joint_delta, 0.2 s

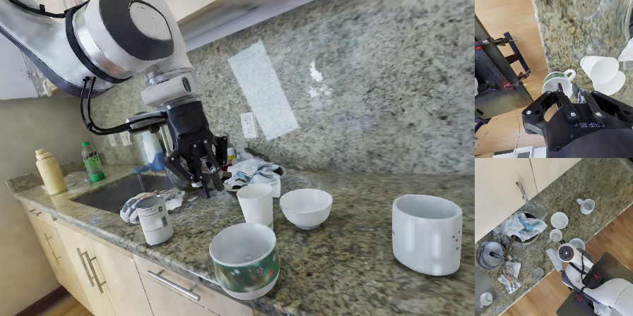R joints 17 -11 -27 -147 -21 136 114, 430 -102 342, -1 -14 -99, 93 -36 4, 30. Camera 89 -351 499, 86 45 -25, 42 -89 -18

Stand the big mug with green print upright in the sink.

R464413445394527575450499
